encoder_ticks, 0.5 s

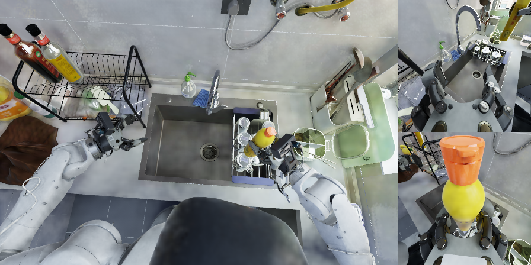R joints -61 -28 68 -128 -19 -9 30, 425 -90 303, 56 80 -21, 82 -58 0, 55. L joints 140 -36 -134 -122 31 -37 2, 360 308 256, 73 -67 -15, -67 -74 0, 87. Camera 185 38 931, 31 9 -95, 28 -96 0
1350,1724,2823,587,1831,1949,2392,55,3645,1643,525,657,2395,1629,2066,87

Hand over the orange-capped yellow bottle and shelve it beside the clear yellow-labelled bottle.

1424,1655,2771,597,1817,1958,2448,15,3639,1708,549,646,2383,1645,2079,88
